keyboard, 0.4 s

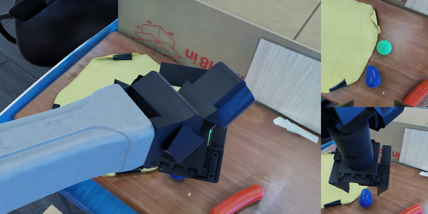R 30 502 249, 10 87 48, 98 1 -22, 73. Camera 591, 0 80 60, 100 0 0

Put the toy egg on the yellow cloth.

> d2 f16 w8 q2
